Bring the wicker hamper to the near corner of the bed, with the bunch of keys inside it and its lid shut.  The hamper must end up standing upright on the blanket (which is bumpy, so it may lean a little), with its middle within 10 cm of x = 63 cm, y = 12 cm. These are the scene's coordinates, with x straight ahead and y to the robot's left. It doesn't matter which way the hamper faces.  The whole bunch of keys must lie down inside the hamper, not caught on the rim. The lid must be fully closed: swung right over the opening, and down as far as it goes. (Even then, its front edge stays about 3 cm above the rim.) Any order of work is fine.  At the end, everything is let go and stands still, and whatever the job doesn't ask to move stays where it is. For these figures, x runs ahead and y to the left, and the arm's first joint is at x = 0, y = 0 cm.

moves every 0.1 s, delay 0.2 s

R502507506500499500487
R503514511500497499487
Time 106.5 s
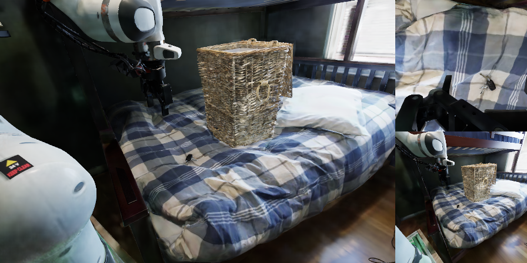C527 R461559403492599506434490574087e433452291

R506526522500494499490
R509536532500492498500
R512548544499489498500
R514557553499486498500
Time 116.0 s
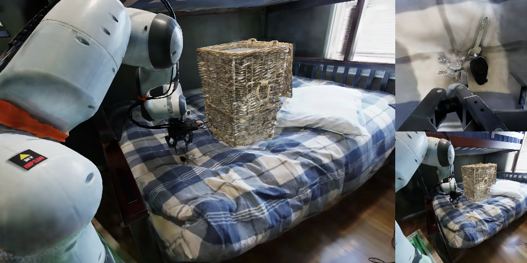C527 R467638458500600499408500461054e466501364

R500528511501484501500
R501528512502490501500
R502525513502495501500
R502522513502497500500
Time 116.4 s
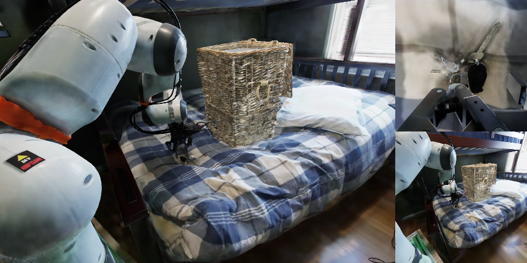C527 R466644457500600498416499446054e467505365

R502519513
R502515513
R502515513
R502516513
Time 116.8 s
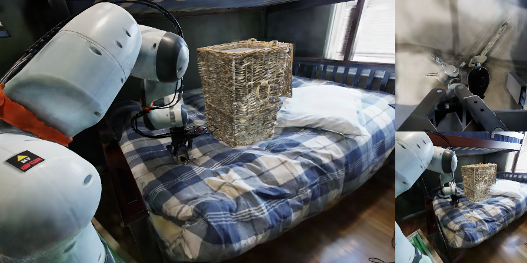C527 R466647458499600498416499445054e468508366

R503516513
R503515513502499500460
R503513513502499500460
R503512512502499500460
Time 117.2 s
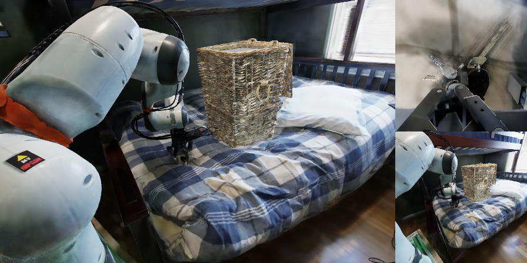C527 R466648458499600498417498445045e468509367

R501512510502500500461
R499512508501500500470
R499511508501500500470
R499510507501501500470
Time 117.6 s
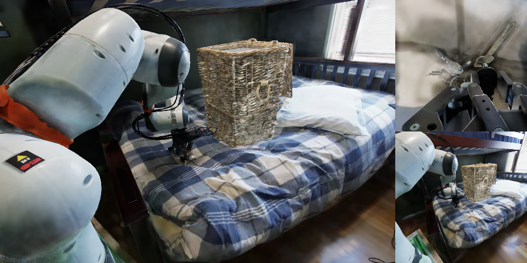C527 R467649459500600499417499444030e468510367

R499509506
R499509506
R499509506
R499509506
R499509506
R499509506
R499509506
R499509506
R499509506
R499509506
R499509506
R499509506
R499503504
R499497501
R499492501
R499487501
R499480501
R499473500
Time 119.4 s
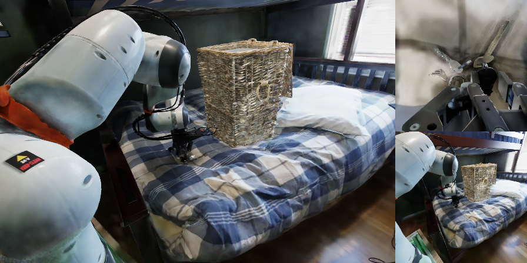C527 R467649460500600499417499444030e468510367

R499466499
R501461497
R502468493
R502476489
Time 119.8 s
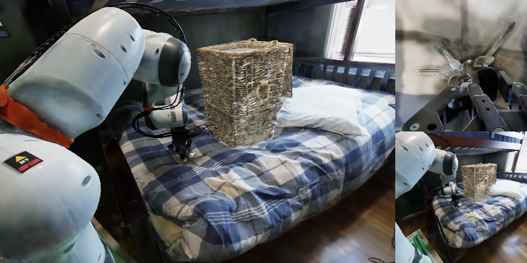C527 R466644462499600502417500444030e469509366

R501484488497501500490
R500488487497501500490
R500490488497501500490
R500489489497501500490
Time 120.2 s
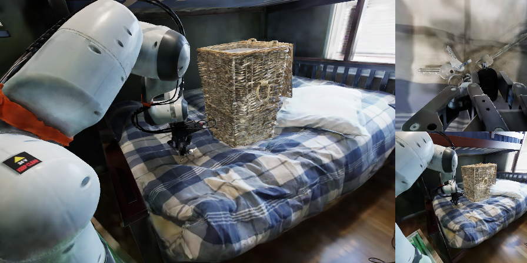C527 R466641462499600502418501443030e469505365

R501489491
R501491494
R500495497
R499499499
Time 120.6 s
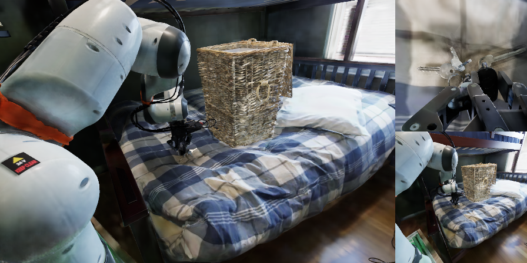C527 R467638460500600500418500443030e469504364

R499502500
R499503501
R500502502
R500502502
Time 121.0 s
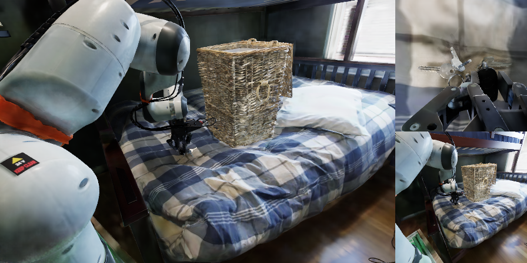C527 R467638459500600499417499444030e469502364

R500502502
R500502502
R500502502
R500502502
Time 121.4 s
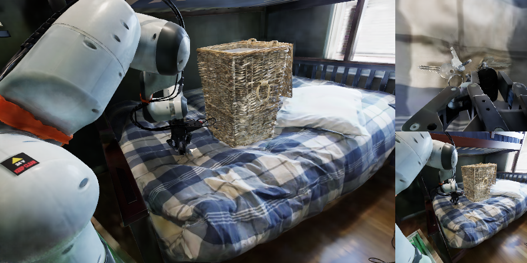C527 R467638459500600499417499444030e469502364

R500502502
R500502502
R500502502
R500502502
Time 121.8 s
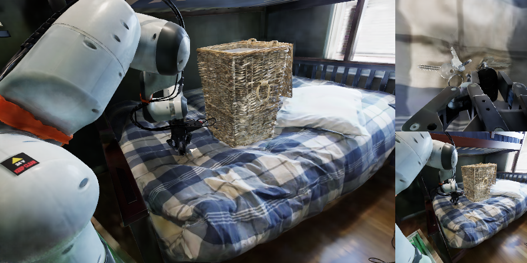C527 R467638459500600499417499444030e469502364

R500502502
R500501503
R500501503
R500501503
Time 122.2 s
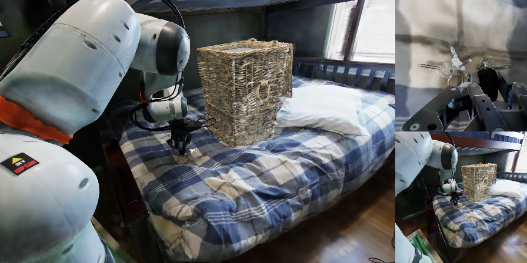C527 R466638459500600499417499444030e469503364

R500501503
R500500502
hold
hold
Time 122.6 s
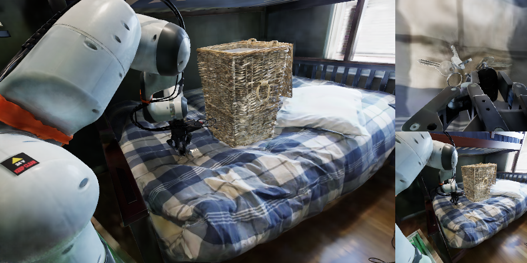C527 R467638459499600499417499444030e469503364

hold
hold
hold
hold
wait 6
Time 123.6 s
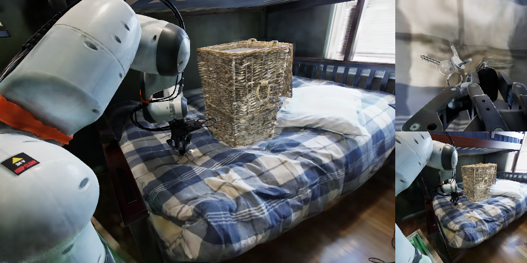C527 R466638460499600500417499444030e469503364

hold
hold
hold
hold
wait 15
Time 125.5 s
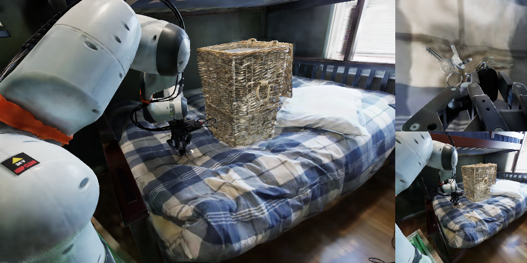C527 R466638460499600500417499445030e469502364

R497492500500503500490
R494484499500505500490
R490472498500509500490
R486461496500512499490
R476453490499516499490
R468450485498520499490
R460458480497522499490
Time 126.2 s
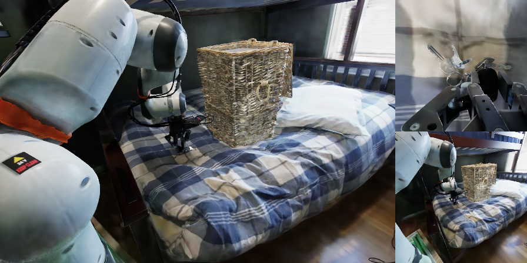C527 R463630463499600503413500452030e466498363

R455469476496522499490
R463481476496518499490
R464489476496518499490
R464493478496520499490
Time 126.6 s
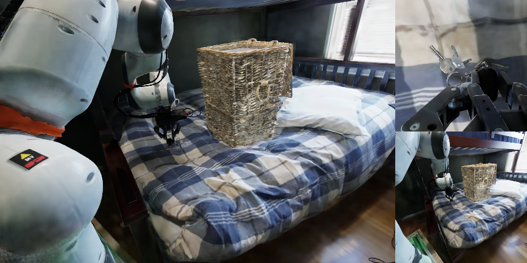C527 R450620461498600503405500469030e460490360

R470495481497518499490
R469502483498517499490
R471508484498516499490
R474511486499515499490
